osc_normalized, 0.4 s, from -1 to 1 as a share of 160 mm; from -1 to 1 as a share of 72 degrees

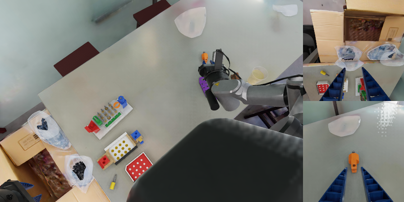R 368 -554 43, 68 -54 -50, -62 -78 -1, 29. L 350 311 190, 15 -5 -99, 99 9 14, 35. Camera 142 -1 886, 28 -23 -93, -64 -76 0

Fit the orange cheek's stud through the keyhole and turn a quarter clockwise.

[0.083, -0.072, -0.090, -0.007, 0.002, 0.007, 0.41, 0.000, 0.000, 0.000, 0.000, 0.000, 0.000, 0.32]
